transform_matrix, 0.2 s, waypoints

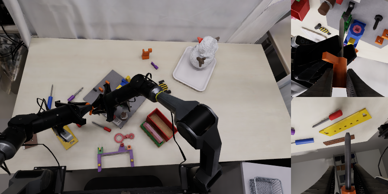R 258 124 151, -21 79 -57, -98 -15 16, 23. L 251 150 189, 52 -68 -52, 56 73 -39, 16. Camera -3 0 859, 41 -11 -91, -2 -99 11
right matrix: -0.045 -0.976 -0.215 0.258 -0.594 -0.147 0.791 0.124 -0.804 0.163 -0.572 0.151; gripper: 0.023
left matrix: -0.645 0.563 0.517 0.251 0.093 0.729 -0.678 0.150 -0.759 -0.389 -0.522 0.189; gripper: 0.016

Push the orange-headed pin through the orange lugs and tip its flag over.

right matrix: -0.036 -0.977 -0.209 0.267 -0.591 -0.148 0.793 0.104 -0.806 0.152 -0.573 0.161
left matrix: -0.643 0.554 0.529 0.253 0.081 0.736 -0.672 0.150 -0.762 -0.389 -0.518 0.191; gripper: 0.000
